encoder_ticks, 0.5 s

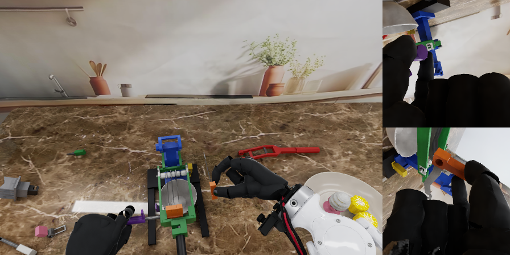R joints -99 -65 78 -107 -10 -8 20, 397 -60 198, -9 99 7, -95 -11 30, 9, tips 13 -140 193, 19 -150 181, -25 -133 94, -8 -135 88, 8 -125 80. L joints 114 -55 -62 -100 76 19 43, 354 130 103, 51 -64 -57, 80 11 59, 13, tips 0 138 196, 5 154 185, -23 131 94, -13 128 84, 4 124 76. Camera 160 -10 625, 69 0 -73, 0 -100 0
918,1314,2938,836,1935,1952,2277,9,13,-140,193,19,-150,181,-25,-133,94,-8,-135,88,8,-125,80,3350,1419,1341,912,2916,2268,2542,13,0,138,196,5,154,185,-23,131,94,-13,128,84,4,124,76

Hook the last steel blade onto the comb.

925,1250,2885,919,1923,1857,2234,0,13,-139,193,19,-150,181,-25,-133,94,-8,-135,88,8,-125,80,3350,1419,1341,912,2916,2268,2542,0,0,138,196,5,154,185,-23,131,94,-13,128,84,4,124,76
